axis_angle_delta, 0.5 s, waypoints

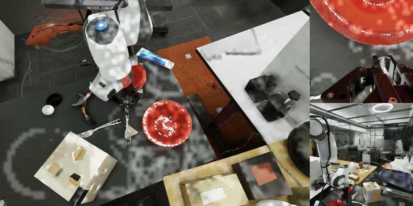R 545 99 31, 2 2 -100, -11 99 1, 19. Camera 834 207 624, -45 0 -89, -2 100 0

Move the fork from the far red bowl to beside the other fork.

position: 1.2 -0.5 -1.5; rotation: -0.44 -0.45 0.78 1.8; gripper: 3.8
